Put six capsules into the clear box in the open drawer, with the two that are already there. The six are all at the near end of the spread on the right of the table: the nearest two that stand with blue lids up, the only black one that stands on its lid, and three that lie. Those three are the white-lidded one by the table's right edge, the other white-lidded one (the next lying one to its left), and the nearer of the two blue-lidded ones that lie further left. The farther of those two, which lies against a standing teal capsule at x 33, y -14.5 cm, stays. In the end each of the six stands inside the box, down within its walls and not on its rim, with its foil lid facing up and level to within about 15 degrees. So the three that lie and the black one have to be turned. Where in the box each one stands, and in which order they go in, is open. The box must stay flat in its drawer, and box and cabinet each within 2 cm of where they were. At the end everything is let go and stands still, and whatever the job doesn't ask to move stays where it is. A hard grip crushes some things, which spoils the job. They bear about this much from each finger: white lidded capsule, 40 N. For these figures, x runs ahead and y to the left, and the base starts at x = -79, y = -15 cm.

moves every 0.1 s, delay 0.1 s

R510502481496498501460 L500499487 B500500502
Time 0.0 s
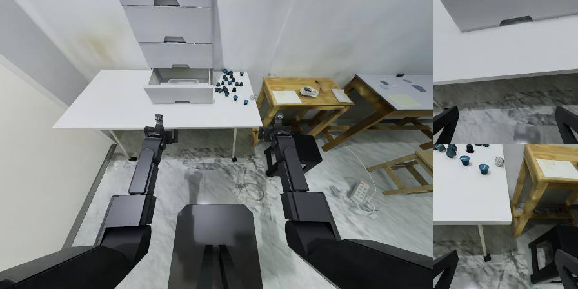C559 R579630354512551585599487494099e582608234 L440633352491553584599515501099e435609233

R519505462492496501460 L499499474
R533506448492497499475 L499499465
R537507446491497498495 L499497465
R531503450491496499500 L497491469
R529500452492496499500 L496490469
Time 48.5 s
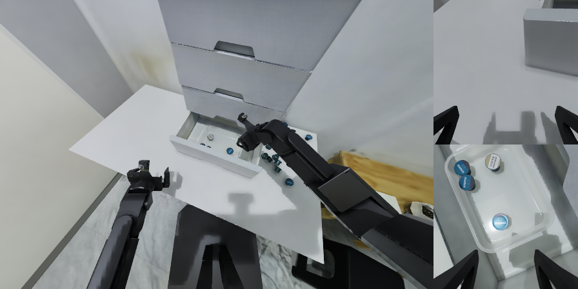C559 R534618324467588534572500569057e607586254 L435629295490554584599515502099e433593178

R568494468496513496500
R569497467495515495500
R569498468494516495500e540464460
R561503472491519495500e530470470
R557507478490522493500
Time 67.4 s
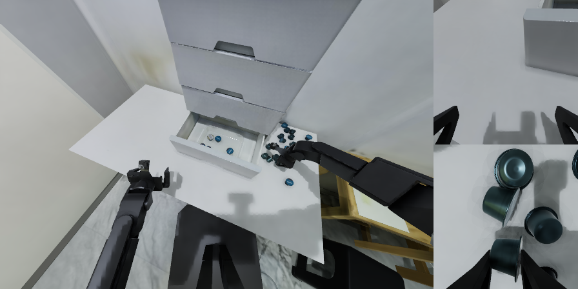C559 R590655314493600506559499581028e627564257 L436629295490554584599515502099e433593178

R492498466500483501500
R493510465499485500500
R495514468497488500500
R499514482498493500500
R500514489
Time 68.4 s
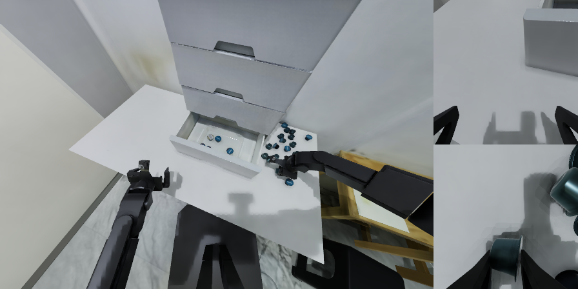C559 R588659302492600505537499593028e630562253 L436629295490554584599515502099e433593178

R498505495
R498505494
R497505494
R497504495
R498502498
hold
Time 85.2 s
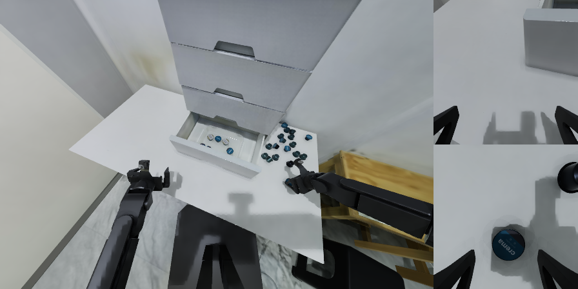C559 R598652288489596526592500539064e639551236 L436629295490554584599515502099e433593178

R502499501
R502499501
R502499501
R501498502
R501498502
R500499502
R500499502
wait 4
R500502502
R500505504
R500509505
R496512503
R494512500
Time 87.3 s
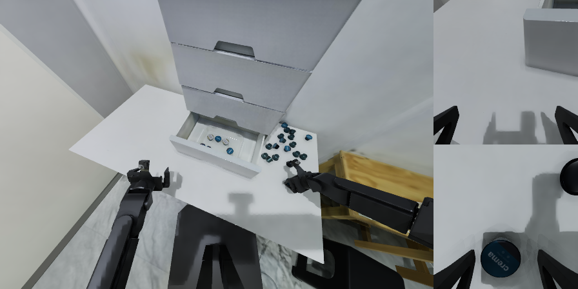C559 R599658290490596526592499539064e637555237 L436629295490554584599515502099e433593178

R495504501500500501495
R496501500500499501495
R496501500500499501492
R496501500500500501492
R497501501500500501492
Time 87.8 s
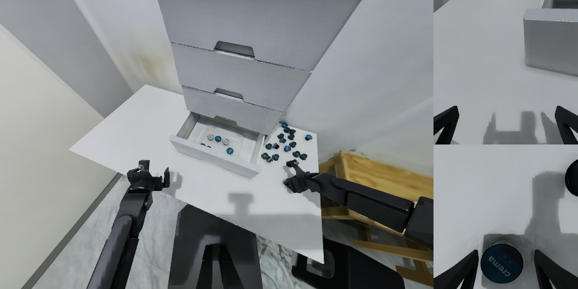C559 R599660290490596526592499540055e637556237 L436629295490554584599515502099e433593178

R496500500500500501492
R497500500500500501492
R498500500500500501492
R499500500500500500492
R499500500500500500492
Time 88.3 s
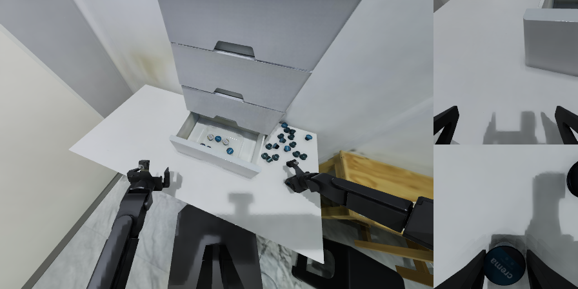C559 R598660290489596526592500540039e637556237 L436629295490554584599515502099e433593178

R499499500500500500492
R499499500500500500492
R499499500500500500495
R499499500500500500495
R499499500500500500506
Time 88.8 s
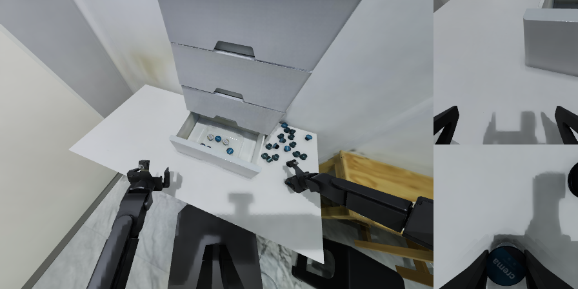C559 R598660290489596526592500540035e637556237 L436629295490554584599515502099e433593178

hold
hold
hold
R500488500
R500476500
R496458503501497501500
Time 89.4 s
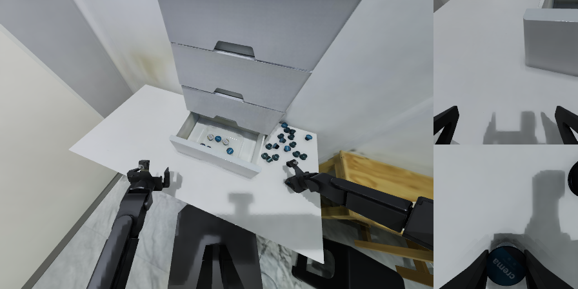C559 R597659290489596525592500540035e637555238 L436629295490554584599515502099e433593178

R500445506502496500500
R489437516503489500500
R473435525504482502500
R461437535507479503500
R462441534506479502500
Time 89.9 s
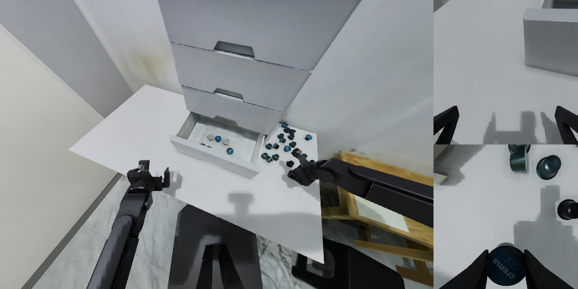C559 R588635294483596522583502556035e641545239 L436629295490554584599515502099e433593178

R456451533505481502500
R449458536505483503500
R435471535504485504500e477538532
R434478535503487503500e470542538
R434488534503489503500
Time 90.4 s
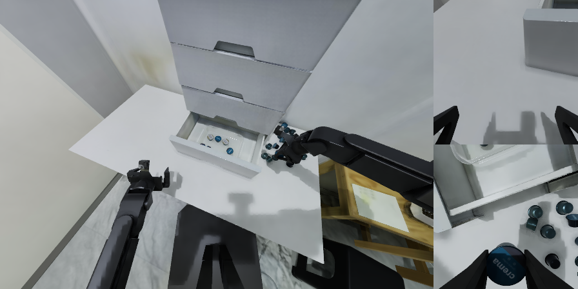C559 R564616309475595519561501579035e635551252 L436629295490554584599515502099e433593178

R438493536503492502500
R441501532500493500500
R439503530500492500500
R440505531500492500500
R442509531499493499500
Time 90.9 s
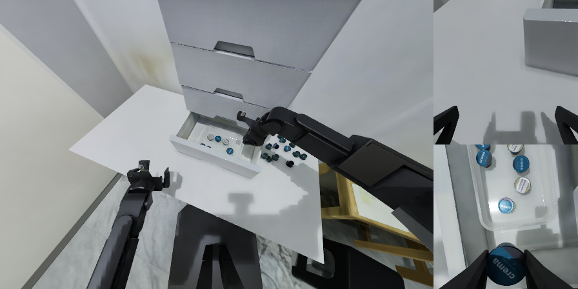C559 R531613324469593517547500588035e613567274 L435629295490554584599515502099e433593178

R447525528498494497500
R450538524498494496500
R464554515497496495500e452507523
R475563510497498494500e456508515
R492561506497500494500
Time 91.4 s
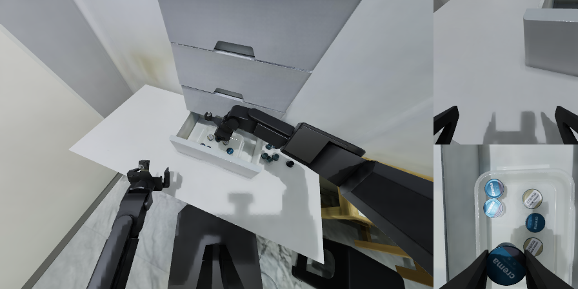C559 R503627334469594512535499594035e587571290 L435629295490554584599515502099e433593178

R498553503497501495500
R505543499498502496500
R506538496497502497500
R505531493497501498500
R505528492497500498500
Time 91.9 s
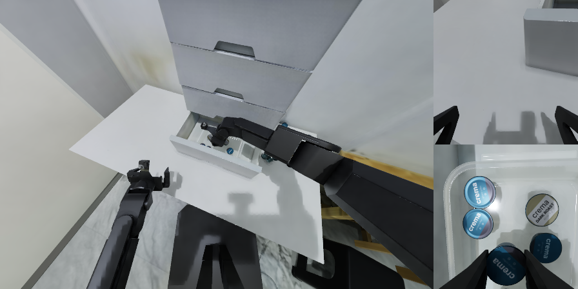C559 R500645338473595512535498594035e576574292 L435629295490554584599515502099e433593178

R504522491
R505519492
R504514492
R503511491
R502509492
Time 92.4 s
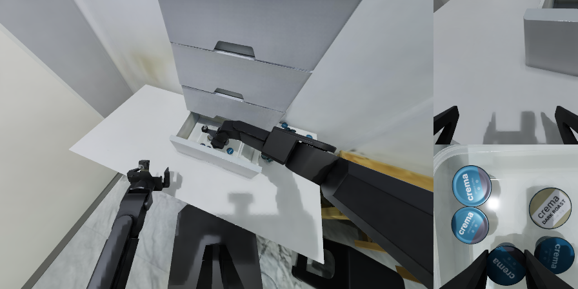C559 R501650338473596511535499594035e574575292 L435629295490554584599515502099e433593178

R502509492
R502509492
R502509492
R501507493
R501503496
hold
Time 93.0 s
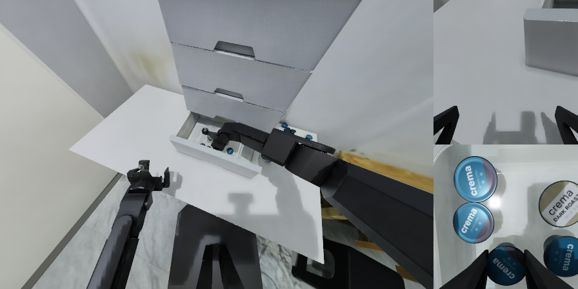C559 R501652336474596510535500594035e574576292 L435629295490554584599515502099e433593178

hold
hold
R500500500500500500514
R500500500500500500512
R500500500500500500507
hold
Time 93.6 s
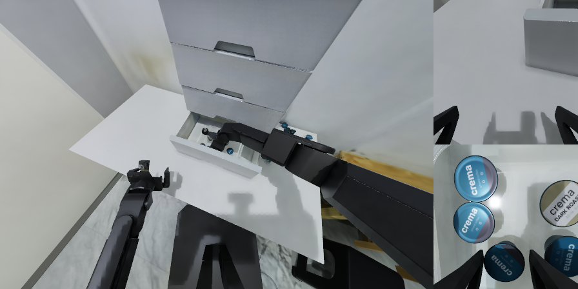C559 R501653336474596510535500594046e574576292 L435629295490554584599515502099e433593178

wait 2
R500495500
R500490500
R500482500
R500476501
R502467504501501503500
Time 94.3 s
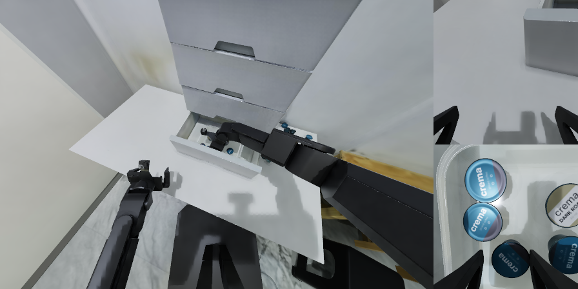C559 R500650334475596509533500594046e575575291 L435629295490554584599515502099e433593178

R509463508502502503500
R516453508504503505505
R519444508505503508505
R533439503507503512507
R545439498508504513500
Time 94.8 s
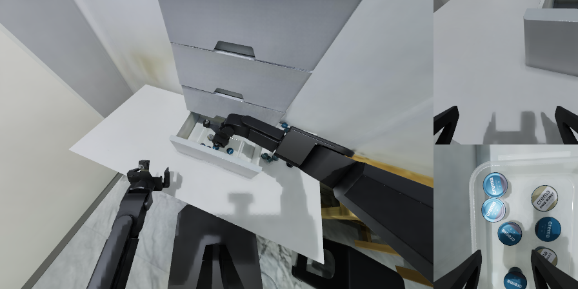C559 R504632333468594511536501593051e587573288 L435629295490554584599515502099e433593178

R559453488507506512500e569492457
R564469478506506511500e566493447
R565485471504506510500
R569490473505506508500
R571492476505507507500
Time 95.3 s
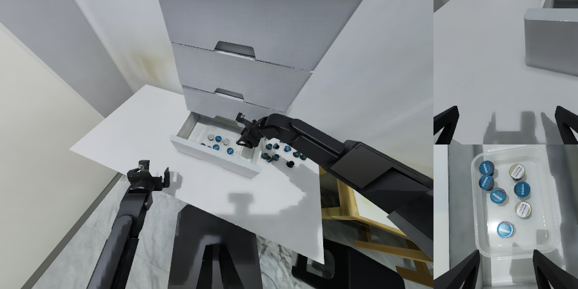C559 R532617326451584525545500589054e616568268 L436629295490554584599515502099e433593178

R571494474504507506500
R570496475504507505500
R571496475504508505500
R571502478505509506500
R573508480505510506500e521462462
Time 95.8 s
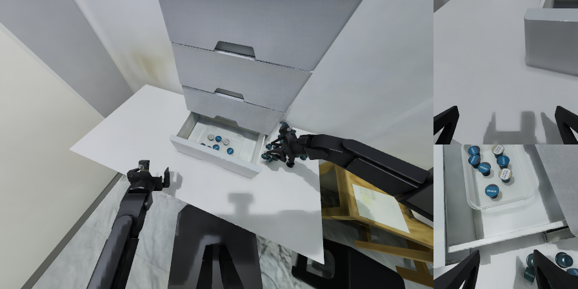C559 R563616314442572538555500583054e637552244 L436629295490554584599515502099e433593178

R575521486505513505500e512475470
R577528490506516505500
R574535494506516504500
R573540497507517503500
R567543503507518504500
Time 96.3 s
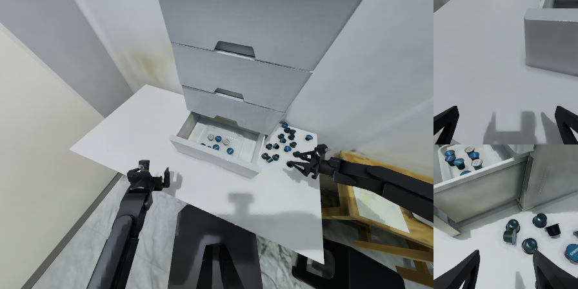C559 R594627308441555559571501570054e642545232 L436629295490554584599515502099e433593178

R557548502506517505500
R534545507504512503500
R519539514502508499500
R505521523503504500500
R500514523
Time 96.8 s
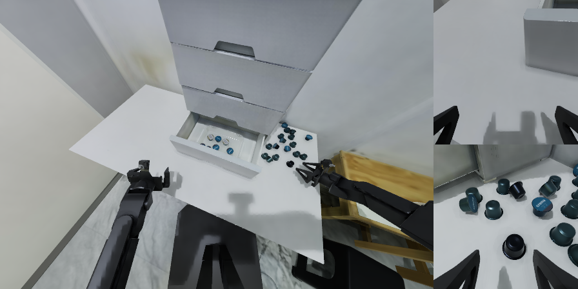C559 R611648309450547573583501556054e636560232 L436629295490554584599515502099e433593178

R503506514
R504499510
R504495508
R503494508
R503494508
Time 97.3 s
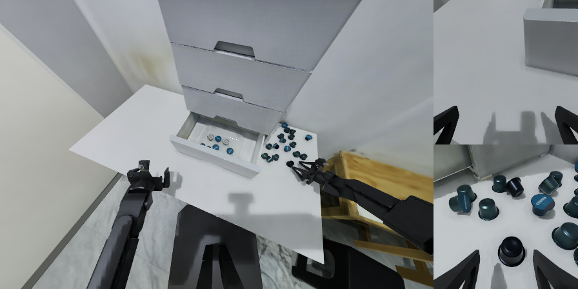C559 R611653311451547573584501555054e633564235 L436629295490554584599515502099e433593178

R502494508
R502494507
R502496505
R502498502
R501498502
